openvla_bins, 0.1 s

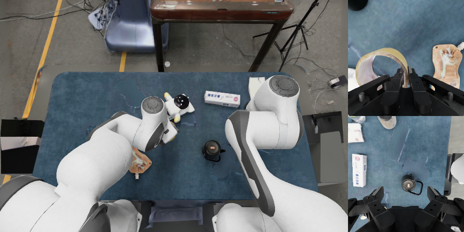R 270 48 831, 2 37 93, -2 93 -37, 85. L -66 91 1012, 1 39 92, -73 63 -26, 7. Camera 1112, -1 -38 -93

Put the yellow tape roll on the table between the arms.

128 128 128 128 128 128 255 136 147 131 128 129 130 1
